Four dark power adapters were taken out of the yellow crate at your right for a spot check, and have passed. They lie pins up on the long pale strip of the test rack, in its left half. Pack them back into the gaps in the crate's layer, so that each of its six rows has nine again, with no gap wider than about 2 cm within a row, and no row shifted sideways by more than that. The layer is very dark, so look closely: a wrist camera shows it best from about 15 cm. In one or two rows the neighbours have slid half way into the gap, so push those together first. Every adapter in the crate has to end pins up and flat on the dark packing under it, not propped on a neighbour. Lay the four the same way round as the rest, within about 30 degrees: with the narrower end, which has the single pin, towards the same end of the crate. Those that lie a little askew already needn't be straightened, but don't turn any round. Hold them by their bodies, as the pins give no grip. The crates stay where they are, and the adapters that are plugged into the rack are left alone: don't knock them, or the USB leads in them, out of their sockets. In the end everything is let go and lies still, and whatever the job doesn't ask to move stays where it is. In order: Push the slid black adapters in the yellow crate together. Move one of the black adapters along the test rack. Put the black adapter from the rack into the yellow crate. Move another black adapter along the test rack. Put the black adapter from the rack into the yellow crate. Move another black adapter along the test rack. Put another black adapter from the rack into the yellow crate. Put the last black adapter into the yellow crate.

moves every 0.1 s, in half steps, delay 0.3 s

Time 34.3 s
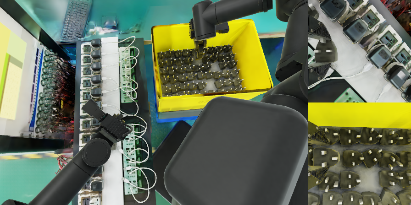C575 R564710378520598502511500401043e594589349 L452693278475595520562500579048e430605194

R500516500 L493520502e500496511
R500516500 L493520502e500496511
R501516499 L492518503
R501516499 L490518502
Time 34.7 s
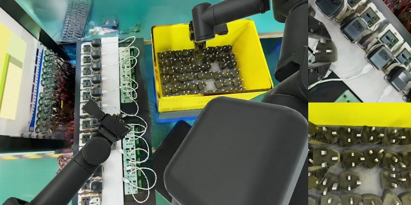C575 R564712378520598502511500401043e593590349 L451696279475595520562500579048e431606195

R501516499 L492518503
R501508499 L493520502
L493520502
L496514499
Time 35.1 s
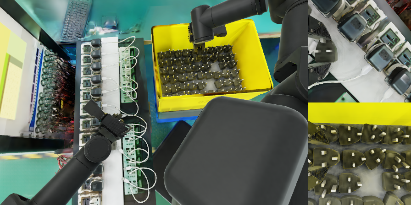C575 R564716378520598502511500401043e591592349 L450700280475595520562500579048e431606196

L496506499
hold
hold
R501500501500500500514 L499502499500498500514
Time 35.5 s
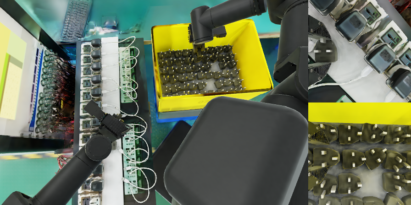C575 R564717378520598502511500401043e591592349 L449702280475595520562500579048e431607197

R501500501500500500513 L499502499500498500510
R501500501500500500511 L499500499500500500508
R501500501500500500505
hold
